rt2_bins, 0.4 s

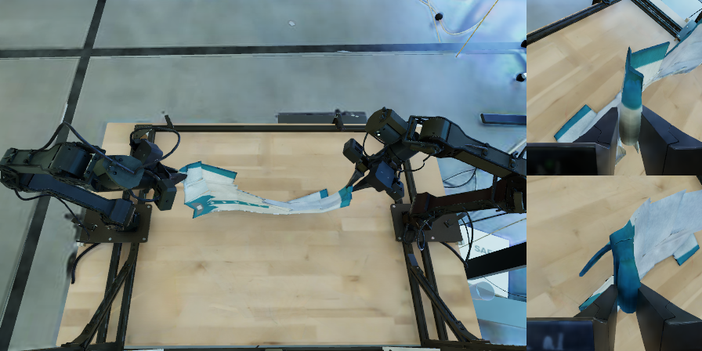R 29 -204 267, -27 57 -77, 53 76 38, 11. L 27 232 329, 31 -72 -62, -74 -59 31, 12. Camera -298 38 1049, 41 -1 -91, -1 -100 1

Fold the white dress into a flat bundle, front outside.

0 115 128 119 124 122 133 255 116 128 117 128 139 128 255
